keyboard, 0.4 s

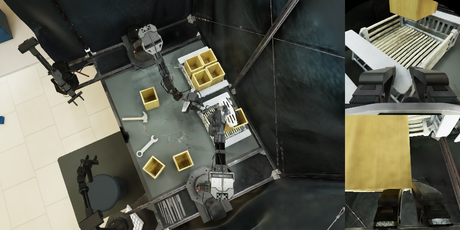R 347 1188 324, 59 75 29, -37 -6 93, 7. L 177 1329 378, 83 43 -35, -39 0 -92, 20. Camera 1426, 0 97 24, 100 0 0

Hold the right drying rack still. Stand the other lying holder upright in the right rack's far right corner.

R> d6 f5 w4 k1 q2 l3 x7 L> r1 x1
